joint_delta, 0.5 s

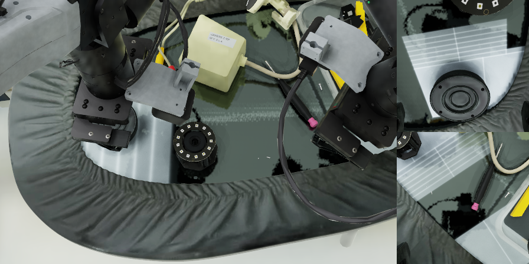R joints 28 75 57 -50 -10 -24, 245 -145 127, 24 33 -91, 81 -59 0, 98. L joints -33 109 84 -67 0 71, 290 122 74, -3 2 -100, -97 25 3, 97. Camera -2 0 700, 37 4 -93, -7 -100 -7

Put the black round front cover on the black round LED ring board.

R500500500500500500501 L532477472520496548501
